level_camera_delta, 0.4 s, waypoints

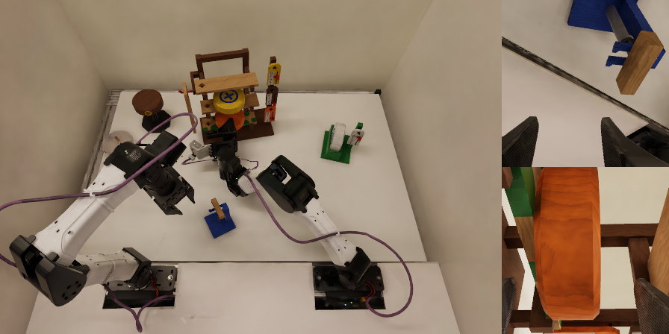R -68 869 670, -20 -1 98, 2 -100 0, 72. L -172 755 323, 10 98 15, 71 -18 68, 39. Camera 964, 1 86 50, 100 -1 0

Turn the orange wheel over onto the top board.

R500500501500500500445 L499500500500500500501
